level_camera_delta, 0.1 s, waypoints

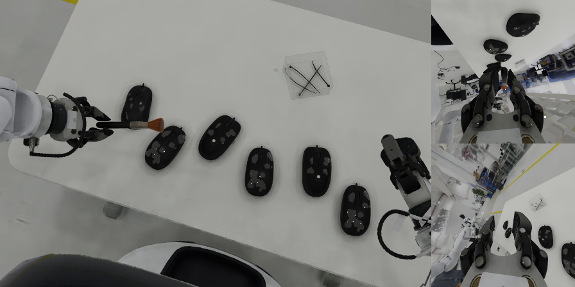R 289 811 278, -34 7 94, 55 82 14, 39. L -222 965 368, 56 80 19, 3 -25 97, 13. Camera 1121, 0 95 32, 100 0 0

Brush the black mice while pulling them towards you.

R466524495497488487499 L550480495522537498487
